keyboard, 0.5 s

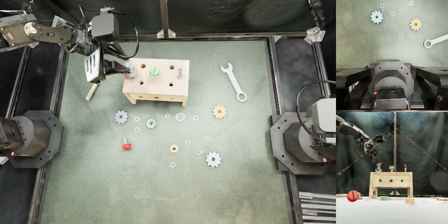R 291 386 54, -20 98 1, 2 -1 100, 58. L -139 446 258, 63 77 9, -12 -1 99, 30. Camera 645, -4 97 25, 100 5 0

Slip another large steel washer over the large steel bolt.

L> d1 f11 j7 x11
